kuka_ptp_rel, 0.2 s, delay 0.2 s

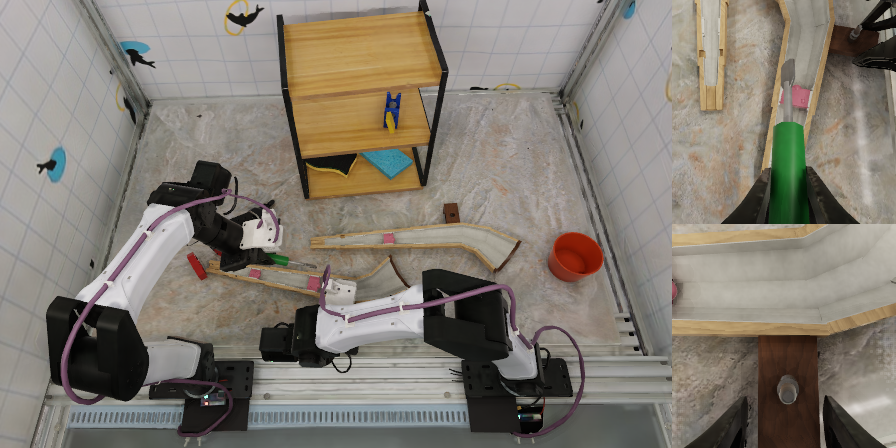R joints 87 118 80 -60 30 100, 109 30 35, 50 -17 -85, -23 -97 6, 41. L joints -13 74 56 -64 33 77, 204 166 146, 0 -56 -83, -100 2 -2, 18. Camera -179 5 951, 49 3 -87, 0 -100 -4

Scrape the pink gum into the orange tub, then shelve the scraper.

R: PTP_REL {A1 0.46, A2 -3.06, A3 -3.94, A4 0.73, A5 -0.11, A6 0.38}
R: GRIP(16.1)
L: GRIP(4.3)
